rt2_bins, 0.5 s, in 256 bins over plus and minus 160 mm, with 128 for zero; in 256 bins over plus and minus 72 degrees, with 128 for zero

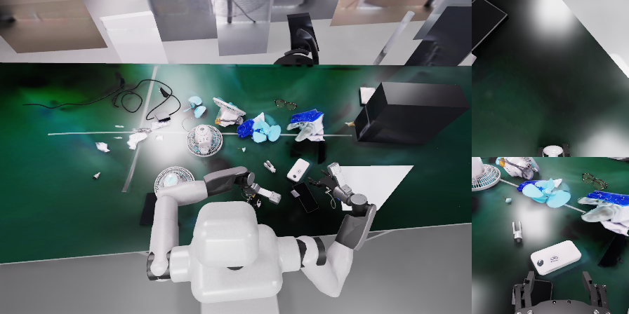R 368 -422 161, 76 33 -57, 40 -91 1, 70. L 295 -137 17, -19 -29 -94, -84 54 0, 28. Camera -81 -2 1266, 47 -3 -88, -8 -100 -1

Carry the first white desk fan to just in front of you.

0 128 128 128 128 128 128 0 127 127 128 128 128 128 2
